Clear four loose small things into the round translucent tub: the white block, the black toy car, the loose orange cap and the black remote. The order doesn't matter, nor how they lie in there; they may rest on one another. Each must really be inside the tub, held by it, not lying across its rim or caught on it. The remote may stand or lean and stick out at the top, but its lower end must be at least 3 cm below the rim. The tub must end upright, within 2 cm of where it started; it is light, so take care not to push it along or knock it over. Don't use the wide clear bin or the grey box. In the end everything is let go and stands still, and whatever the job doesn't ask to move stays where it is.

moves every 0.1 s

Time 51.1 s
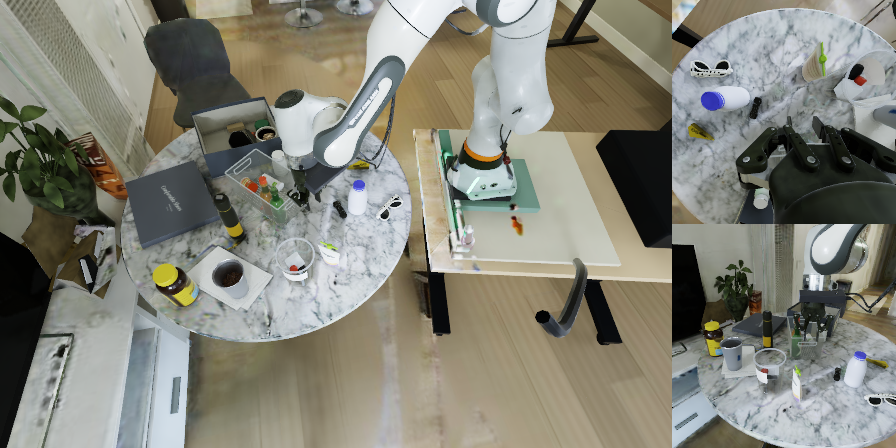C557 R485703404511599490428501431043e568563427

R536527583494515496500
R532539576495513497500
R529550555497508498500
R525559538499504499500
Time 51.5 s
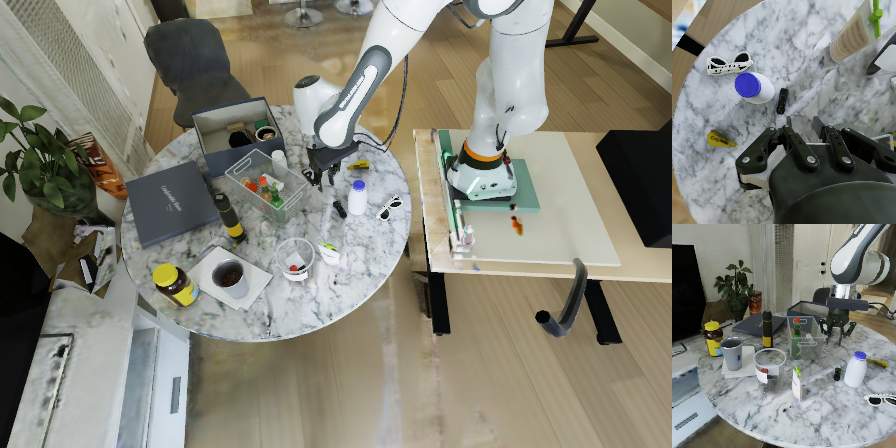C557 R494713426512598483420500440044e567564433

R520554518
R517546506
R510528499
R504513498
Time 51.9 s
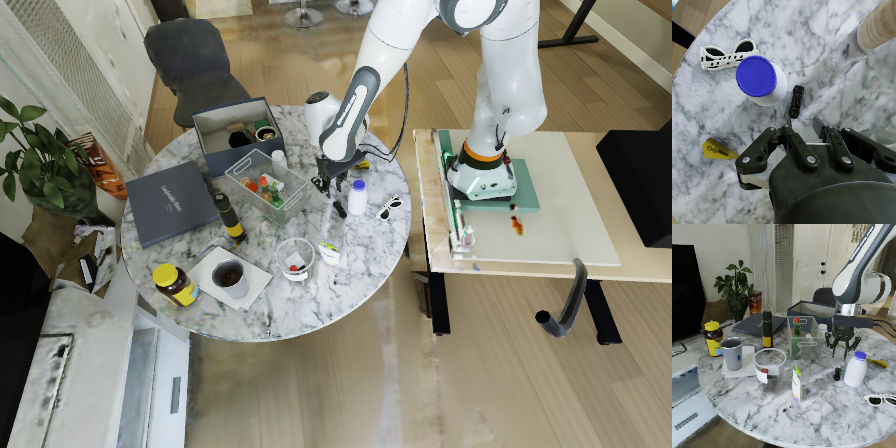C557 R499727430513598483419501441044e560569434

R500502499
R499498500
R499497500
R500497500
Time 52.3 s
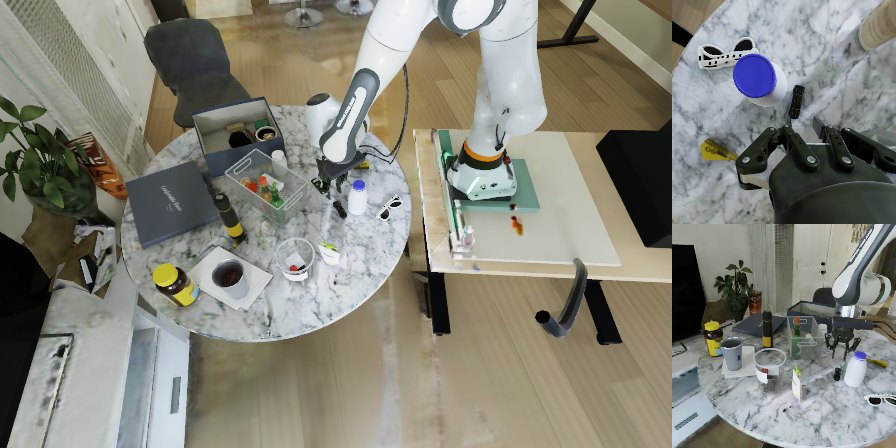C557 R499727430513598483419500441044e559569434

R500498499
R500498499
R500498499
R500498499
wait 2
